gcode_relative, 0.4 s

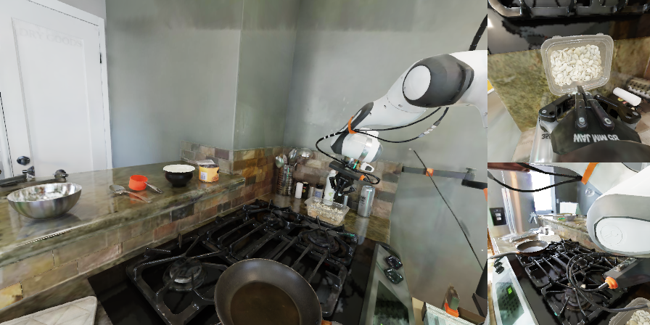R 422 -510 102, 24 -3 -97, 96 -15 25, 2. Camera 230 501 417, 60 -78 -19, -78 -62 8

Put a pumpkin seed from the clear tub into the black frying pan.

G91 G1 X-0.2 Y0.3 Z-0.4 A0.0 B0.0 C0.0 S1.3
